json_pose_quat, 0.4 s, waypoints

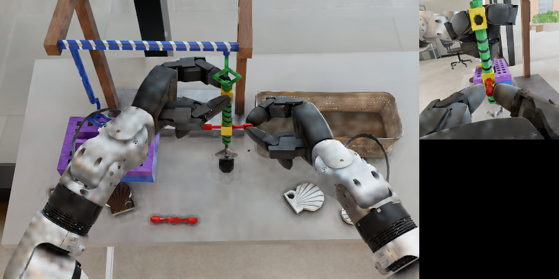R 392 -20 135, -1 100 -3, 99 0 -15, 7, tips -17 93 120, -16 108 113, -53 60 56. L 392 13 216, 3 -100 -2, 100 3 3, 16, tips 1 71 126, 1 94 129, 42 40 58. Camera -3 -1 702, 55 5 -83, 6 -100 -2
{"right": {"position": [0.392, -0.020, 0.135], "rotation": [0.530, -0.542, -0.470, -0.453], "gripper": 0.007, "thumb": [-0.017, 0.093, 0.120], "index": [-0.016, 0.108, 0.113], "middle": [-0.053, 0.060, 0.056]}, "left": {"position": [0.392, 0.013, 0.216], "rotation": [0.511, 0.504, 0.505, -0.479], "gripper": 0.016, "thumb": [0.001, 0.071, 0.126], "index": [0.001, 0.094, 0.129], "middle": [0.042, 0.040, 0.058]}}

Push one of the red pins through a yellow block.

{"right": {"position": [0.393, -0.018, 0.136], "rotation": [0.527, -0.543, -0.472, -0.453], "gripper": 0.000}, "left": {"position": [0.392, 0.014, 0.216], "rotation": [0.512, 0.503, 0.506, -0.479], "gripper": 0.000}}
